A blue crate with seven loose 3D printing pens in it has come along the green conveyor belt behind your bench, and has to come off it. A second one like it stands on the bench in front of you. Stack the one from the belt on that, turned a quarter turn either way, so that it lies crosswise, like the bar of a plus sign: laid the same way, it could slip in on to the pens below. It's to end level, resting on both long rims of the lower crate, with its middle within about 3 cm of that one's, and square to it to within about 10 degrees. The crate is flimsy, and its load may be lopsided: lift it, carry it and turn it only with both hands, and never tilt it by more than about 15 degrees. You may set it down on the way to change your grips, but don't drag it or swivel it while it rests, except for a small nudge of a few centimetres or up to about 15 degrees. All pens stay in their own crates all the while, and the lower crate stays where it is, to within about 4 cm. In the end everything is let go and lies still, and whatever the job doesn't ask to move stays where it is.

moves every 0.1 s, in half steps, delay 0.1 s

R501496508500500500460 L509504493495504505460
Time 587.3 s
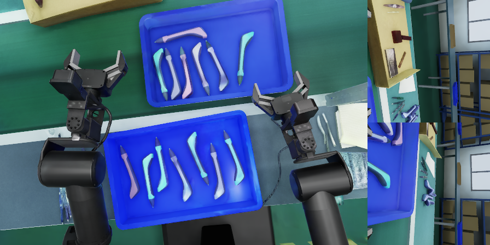C584 R542686292474526593596502527107e572650159 L431656305505527596600501495107e430654169

R504494517500500500460 L516510488489510511460
R506488531498500500460e536498535 L527514479484516516460e445486503
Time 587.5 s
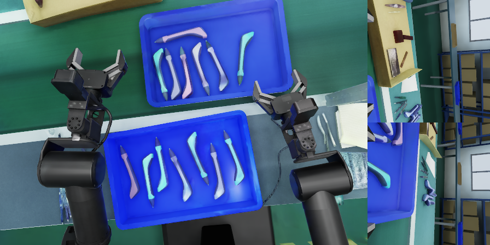C584 R542686293473527593596502527078e573651160 L433658304507531595600504491079e428653169

R511486540494502499463e547498544 L533516474479520522461e437480508
R509482543492500497476 L538516470477522525474
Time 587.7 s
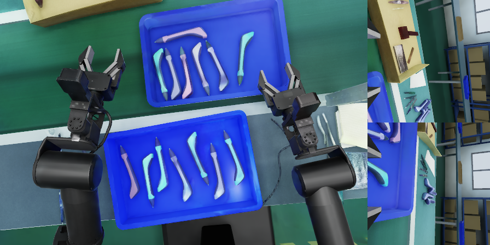C584 R543686296474528592597503526060e575651162 L435659302509537592599508487061e424652169

R505480545492502499487 L542514471477522523485
R508482547490504499500 L540514473479522524500
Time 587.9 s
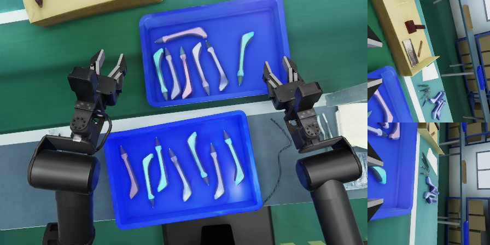C584 R544685300475532591597503526044e578651167 L439662299513546588596515478042e419650171

R510482548490504499500e526496555 L537514474479524524500
R512480548490504497500e529494558 L535516474477524523500
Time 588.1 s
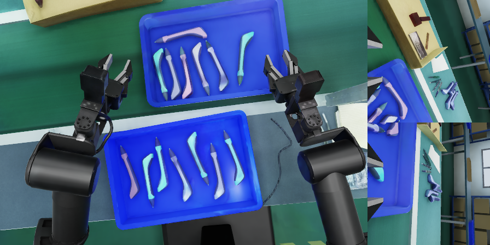C584 R544684304476536590597504524042e578651172 L442664296515554582593521469040e415648174

R510486548491502495500 L535516474477522523500
R506488547490502499500 L535516474479522524500
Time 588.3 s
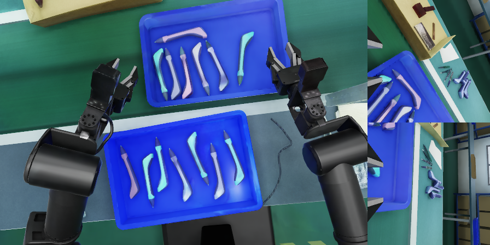C584 R546683308478540589597504523042e581650177 L446666293517563576588525460040e411645178

R509490545488502499500 L535516474479522524500
R512490548488504499500 L531516476479522526500
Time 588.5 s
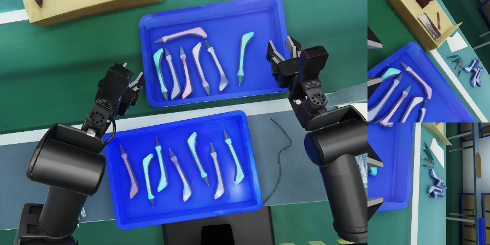C584 R546683313478546586597505522042e580650184 L450669289517572567581529449040e408641185

R514490548490504499500 L533516478479524526500
R513492546490504499500e505486559 L531518478477524523500
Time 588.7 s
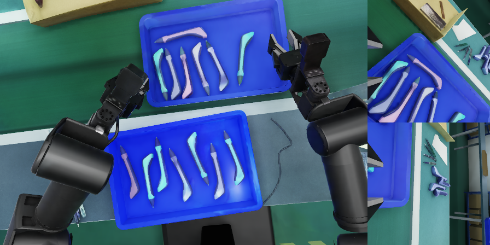C584 R547682318480549585598505521042e580649189 L453671286516579560574531440040e406637191

R511496544488504499500e505484559 L527520477477522523500
R511498544488504497500 L524520481477522525500
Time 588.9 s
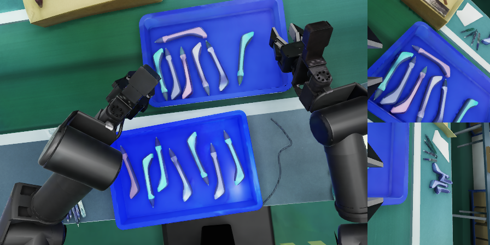C584 R548682321481552583598506519042e580649194 L456673284515583553568531433040e405634196

R509498543490504499500 L518520484477520527500e480396598
R505500541490504501500 L512518485476520529500e498396597
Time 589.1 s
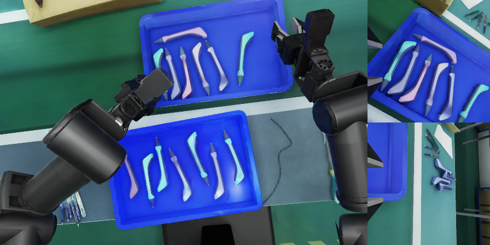C584 R550683325482556581598506518042e580647199 L460676281513588545561529426040e403626204

R504504537488502499500 L509518489476522529500e516408587
R504504535488502499500 L513518490479522528500
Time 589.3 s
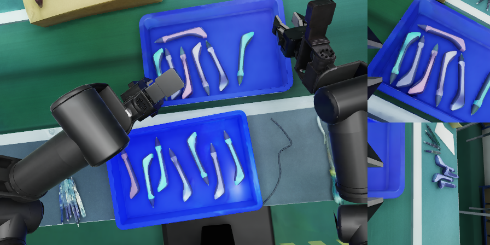C584 R550683328483559579599506516042e578646204 L461678279507593536552528419040e403617213

R504504535488504499500 L516520488479522526500
R504508533488504501500 L514524488477522525500
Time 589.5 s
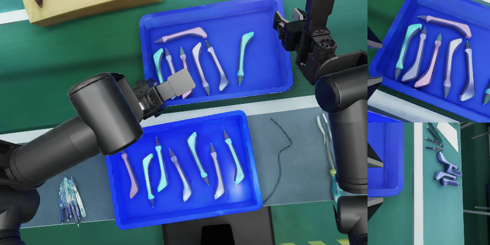C584 R551684332485564575599506514042e577643210 L464681277500597526541523412040e408609222

R502510531488504501500e496472548 L511524489479522526500
R503512527488502499500e499472544 L509524491479522526500
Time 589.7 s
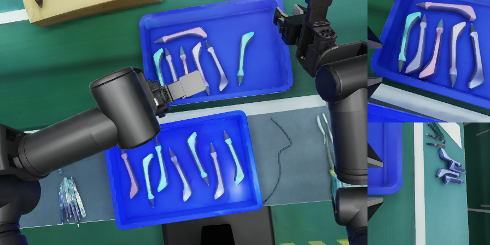C584 R551685334486566573599507513042e576642214 L465683275495598519534520408040e412605226

R507512525490502497500 L507524493479522526500e574428551
R506516521494502499500 L502526496481520524500e576436541
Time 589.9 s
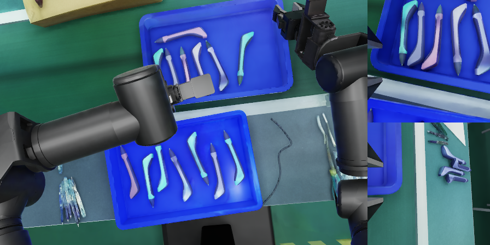C584 R552687337487569571599507512042e576639218 L467686274489599511525514404040e419599231

R500520516496500500500 L496524502485516522500
R501518512496500500500 L496522500488512517500
